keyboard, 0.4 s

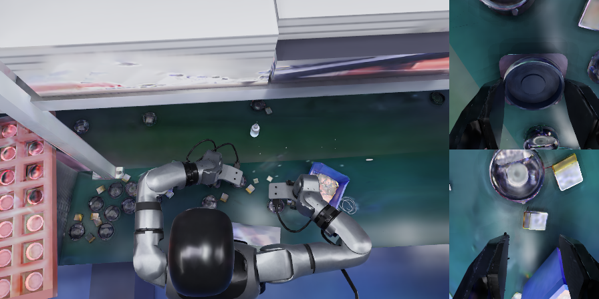R 214 949 192, -1 100 -1, 8 1 100, 42. L -40 972 268, 0 100 0, -27 -1 -96, 48. Camera 1000, 0 93 36, 100 0 0

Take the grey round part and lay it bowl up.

R> f21 w2 e3 x1 L> f7 x7
